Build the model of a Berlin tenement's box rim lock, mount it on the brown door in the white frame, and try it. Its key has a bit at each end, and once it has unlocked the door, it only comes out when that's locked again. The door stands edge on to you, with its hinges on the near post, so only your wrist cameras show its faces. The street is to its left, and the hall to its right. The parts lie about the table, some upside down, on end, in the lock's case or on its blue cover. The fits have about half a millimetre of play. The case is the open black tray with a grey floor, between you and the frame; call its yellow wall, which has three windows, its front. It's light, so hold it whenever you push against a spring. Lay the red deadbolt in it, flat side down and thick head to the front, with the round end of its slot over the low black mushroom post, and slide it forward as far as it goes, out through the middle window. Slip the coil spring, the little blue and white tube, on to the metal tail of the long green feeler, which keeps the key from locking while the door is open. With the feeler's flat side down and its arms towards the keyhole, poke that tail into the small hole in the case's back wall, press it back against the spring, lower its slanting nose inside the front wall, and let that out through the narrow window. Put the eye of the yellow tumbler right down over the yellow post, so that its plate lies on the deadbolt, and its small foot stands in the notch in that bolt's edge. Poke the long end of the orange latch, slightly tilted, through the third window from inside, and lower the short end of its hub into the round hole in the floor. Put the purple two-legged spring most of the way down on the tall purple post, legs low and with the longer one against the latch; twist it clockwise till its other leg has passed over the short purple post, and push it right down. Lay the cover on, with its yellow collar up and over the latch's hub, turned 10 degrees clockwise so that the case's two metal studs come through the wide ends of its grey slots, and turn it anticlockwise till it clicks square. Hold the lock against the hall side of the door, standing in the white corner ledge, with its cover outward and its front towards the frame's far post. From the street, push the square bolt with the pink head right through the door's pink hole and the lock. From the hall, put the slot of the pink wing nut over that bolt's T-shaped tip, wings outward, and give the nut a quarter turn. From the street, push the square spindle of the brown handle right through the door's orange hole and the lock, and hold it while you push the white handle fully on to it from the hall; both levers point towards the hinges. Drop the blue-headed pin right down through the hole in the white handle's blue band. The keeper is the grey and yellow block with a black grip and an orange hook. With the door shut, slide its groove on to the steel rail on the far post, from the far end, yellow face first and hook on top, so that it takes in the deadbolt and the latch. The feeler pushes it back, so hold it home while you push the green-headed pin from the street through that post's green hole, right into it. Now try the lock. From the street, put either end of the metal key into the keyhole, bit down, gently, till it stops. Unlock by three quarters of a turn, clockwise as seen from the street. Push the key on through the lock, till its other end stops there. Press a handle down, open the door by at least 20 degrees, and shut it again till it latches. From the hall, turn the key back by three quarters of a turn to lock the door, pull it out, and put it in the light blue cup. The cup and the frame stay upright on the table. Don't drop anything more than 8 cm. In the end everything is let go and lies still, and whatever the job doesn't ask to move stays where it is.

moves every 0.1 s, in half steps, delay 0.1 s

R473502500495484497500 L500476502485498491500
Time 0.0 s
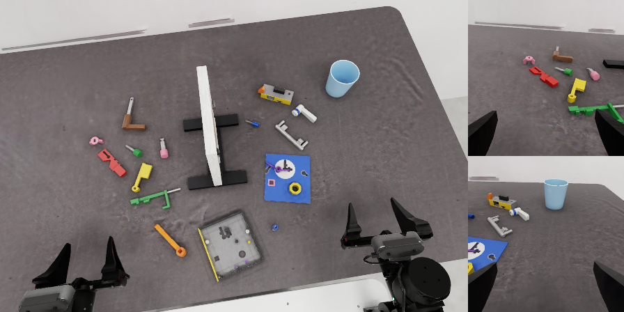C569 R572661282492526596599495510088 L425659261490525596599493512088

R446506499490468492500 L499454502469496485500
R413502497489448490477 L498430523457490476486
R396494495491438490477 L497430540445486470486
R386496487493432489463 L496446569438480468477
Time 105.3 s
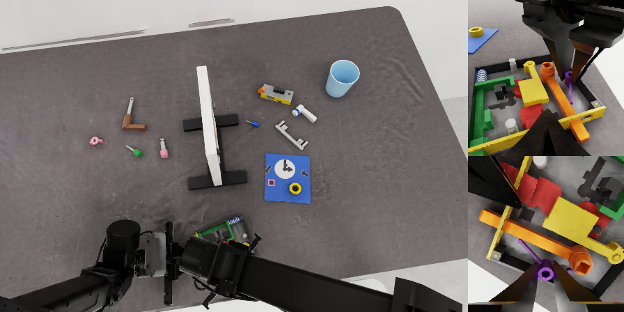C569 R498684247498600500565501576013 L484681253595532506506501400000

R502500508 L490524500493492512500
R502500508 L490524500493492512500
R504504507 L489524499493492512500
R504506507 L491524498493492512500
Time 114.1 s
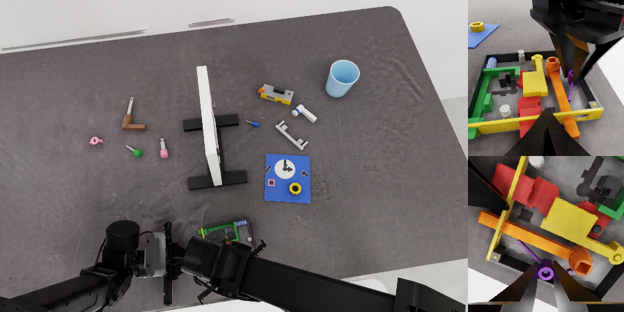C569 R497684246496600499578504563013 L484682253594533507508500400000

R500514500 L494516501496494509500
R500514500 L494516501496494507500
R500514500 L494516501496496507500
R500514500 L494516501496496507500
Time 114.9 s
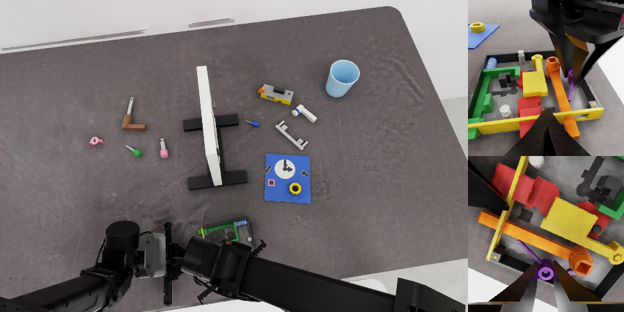C569 R497684246496600499578504563013 L484682253594533508508501400000

R500514500 L494516501496494509500
R500514500 L494516501496496509500
R500508500500498500490 L494516501494496508500
R500500500 L494516501494494508500
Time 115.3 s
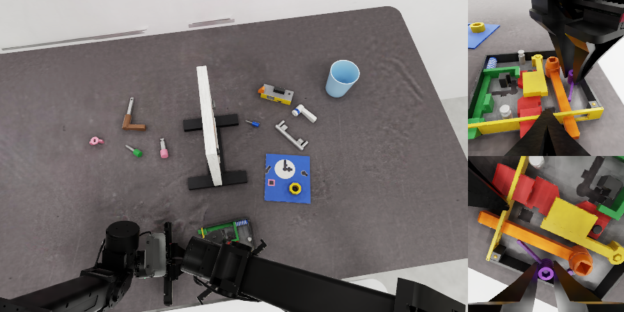C569 R497684246496600499578504563013 L484682253594533508508501400000

R500502500500500500514 L494516501496494507500
R502504500500500498506 L494516501496494507500
L494516501496494507500
R495502495 L494516501496496509500
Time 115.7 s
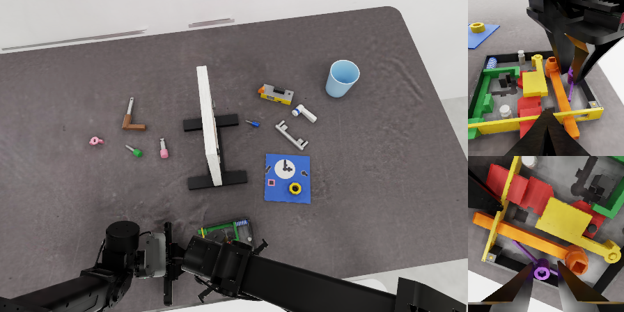C569 R498684247497600499579503562020 L484682253594533508508501400000

R497502497 L494516501496496509500
R497504497 L494516501496494507500
R497504497 L494516501496494507500
R497494497 L494516501496494507500
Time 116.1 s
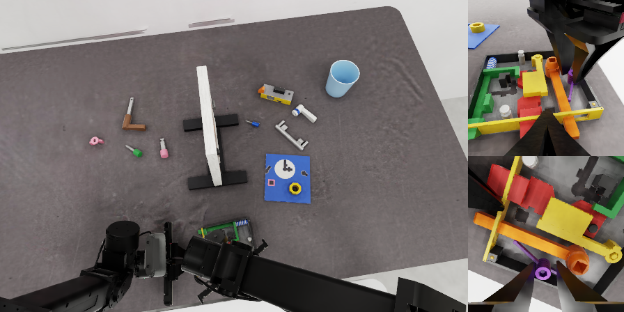C569 R498684246497600499579503561019 L484682253594533508508501400000

R497484497 L494516501494496508500
R499480494501496498500 L494516501496496509500
R498476492504496493500 L494516499496494507500
R498480492503494495500 L494516501496494507500
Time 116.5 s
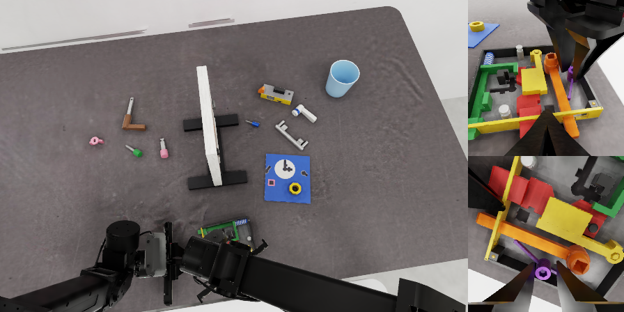C569 R498683247498600501579501561019 L484683253594534507508500400000

R501490494500494498500 L495514503498496507500
R501496487496494499500 L503492505
R501496485494494499500 L503492503
R500496484494494499500 L502492501
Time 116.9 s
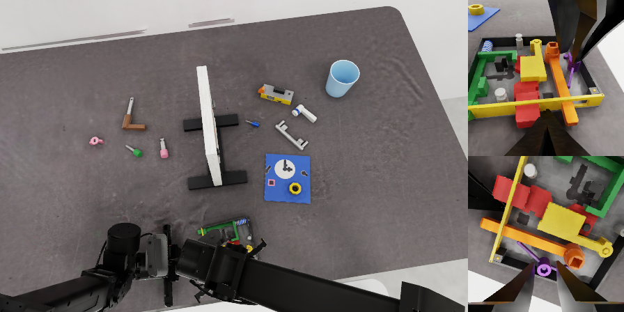C569 R497681248499600505580498561019 L483686252592539509511497401000

R498496484494494499500 L502492501
R497498486494494501500 L502494501
R498498492496496501500 L502494501
R499498494 L502496500
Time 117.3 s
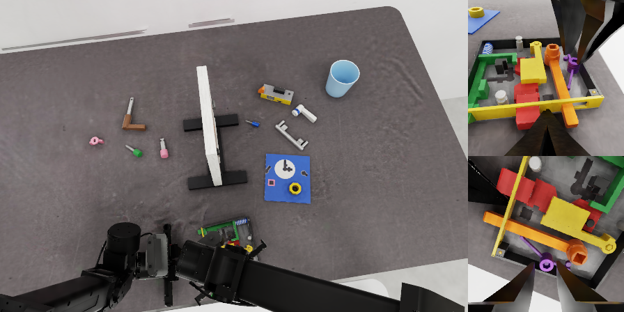C569 R498681246500600503578498562019 L483685253592538509510498401000

R499500496
hold
hold
hold
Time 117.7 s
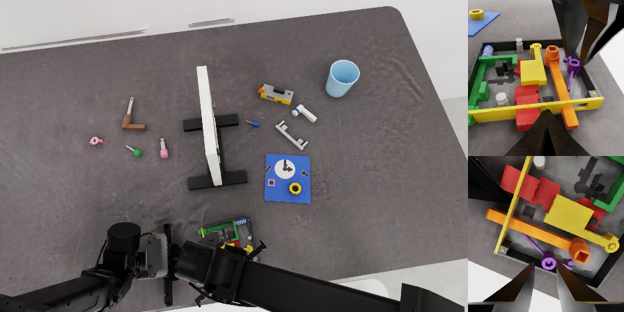C569 R497681246500600502578499563019 L483685253592537509510498401000

R502498501498498500480
R503496503498496500480
R503500503498498500493
R500504502
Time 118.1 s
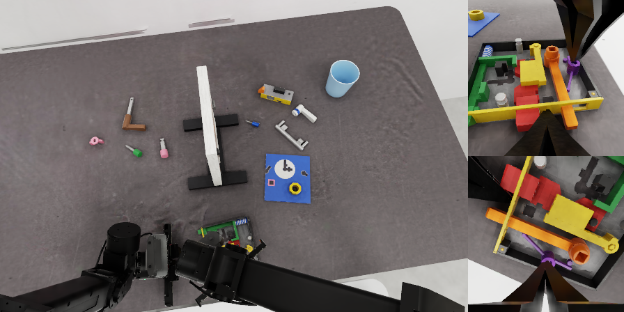C569 R498681246500600501577500564000 L483685253592537509510498400000

R500510500
R500514500
R500514500
R499514502
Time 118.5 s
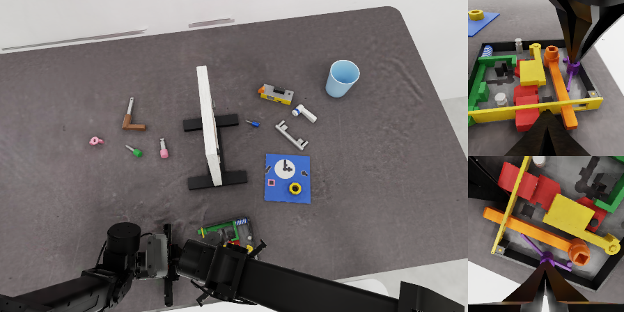C569 R498682246500600501577500564000 L483685253592537508510498400000

R500514500
R500514500
R500514502
R500500500
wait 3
R503476505500496500514 L485492499
R505450511502492500508 L473482498
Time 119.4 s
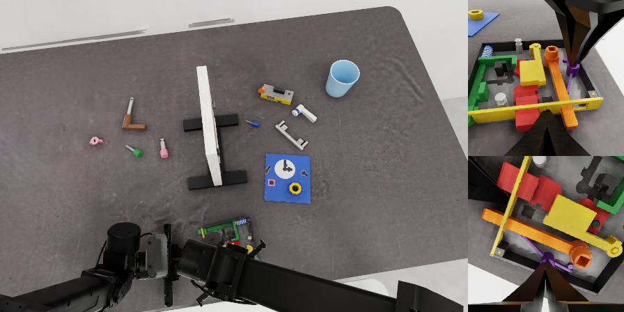C569 R498682246499600501577500564000 L483685253592537508510498400000

R519442551502464500516 L464478496499494511524
R534450586502436500511 L462480497495490520524
R553460604503420497518 L464492505495482530527
R557460599503410497512 L469506508495476536513
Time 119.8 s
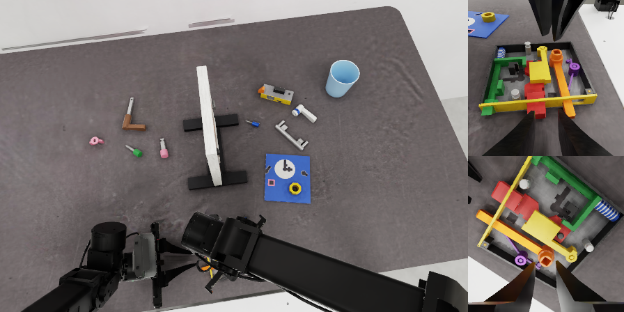C569 R501673257499600501559500581020 L477679253589543513515500401024

R562468594501406498512 L492518508494482526506
R568478592502406500507 L510524508493488514500
R575494587502406500509 L510518508498494507500
R578504584502406500506 L502506510
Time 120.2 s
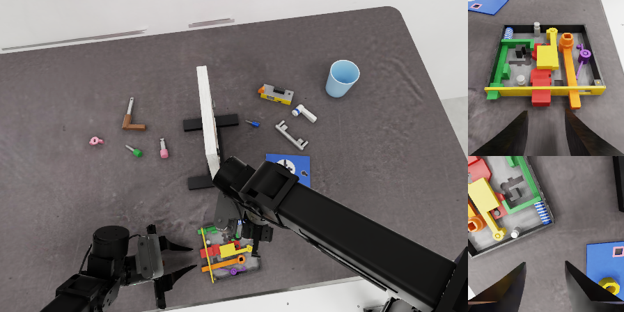C569 R514668275499600500509500600036 L476682254582555519523500403034

R583516576502406500506 L498504507
R584524572502406500500 L497504505
R576526557502416500500 L497502505
R567526545502426500500 L497502503
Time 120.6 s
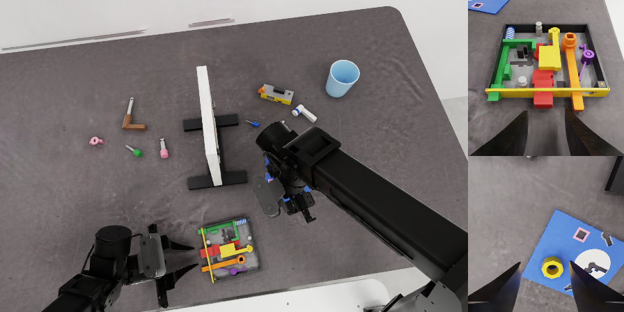C569 R531671290499600500456500590043 L477682254581555520523500403034

R539536523500452500500
R515544509498474500500
R498530500498490500500
R496512499
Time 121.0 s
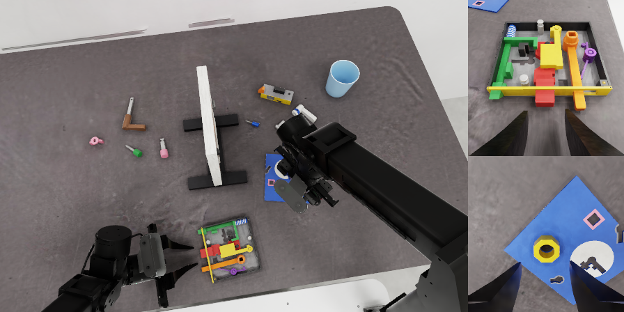C569 R538678294500600500434500575043 L477682255581556520524501403034

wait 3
R499502496
hold
R499520496
R499538494499500502500
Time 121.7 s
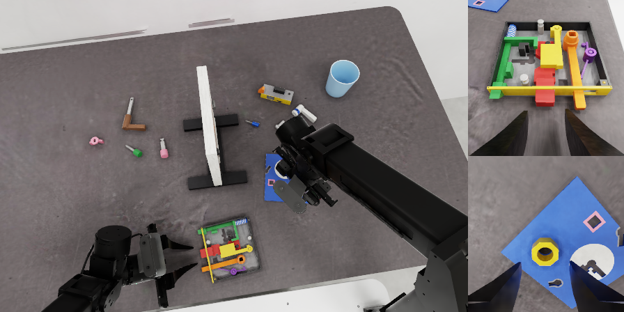C569 R538679294500600500433500574043 L476682255580556520524501403034

R497536497
R495526503
R495516503
R496512501
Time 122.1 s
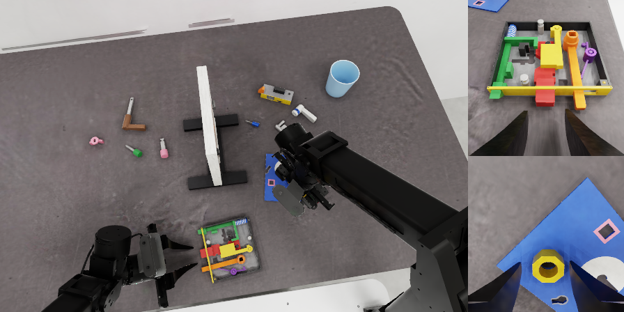C569 R538685294499600499433500574043 L476682255580556520524501403034

R498506500
hold
R498500499499500502460
R498500499499500502460
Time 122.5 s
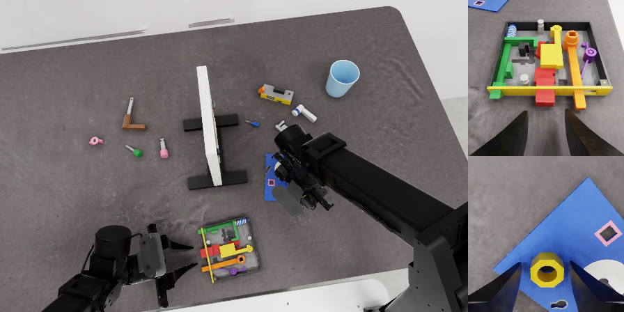C569 R538686294499600500433500574043 L476682255580556520524501403034

R498500500499500502471
R498500500499500502473
R500500498499500502472
R500500498500500500472
